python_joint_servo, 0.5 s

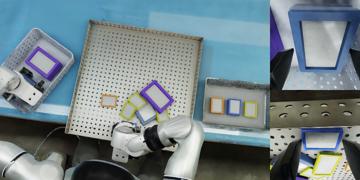R joints -91 -19 114 -28 -24 34 62, 186 2 16, 24 0 -97, -4 100 -1, 57. L joints -63 88 -93 27 6 -29 -45, 226 373 40, 5 14 -99, -93 37 0, 78. Camera 135 -35 966, 19 5 -98, 25 -97 0
right.servo_j([-1.592, -0.339, 1.985, -0.491, -0.418, 0.602, 1.082])
right.gripper.move(0.057)
left.servo_j([-1.101, 1.532, -1.620, 0.478, 0.103, -0.503, -0.787])
left.gripper.move(0.078)

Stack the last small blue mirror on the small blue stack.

right.servo_j([-1.639, -0.364, 1.931, -0.597, -0.395, 0.658, 1.151])
right.gripper.move(0.038)
left.servo_j([-1.166, 1.599, -1.597, 0.450, 0.075, -0.557, -0.877])
